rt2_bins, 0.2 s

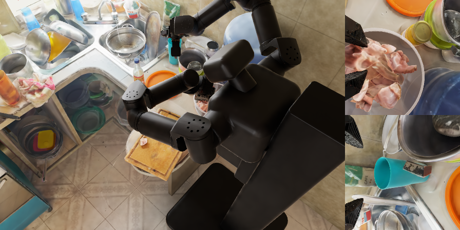R 612 -337 217, 47 -50 -73, 73 68 0, 90. L 246 -167 111, 20 -36 -91, -87 -49 0, 44. Camera -212 580 1222, 39 -42 -82, -74 -68 0

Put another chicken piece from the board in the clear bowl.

0 128 128 128 128 128 128 12 130 125 122 128 126 125 179
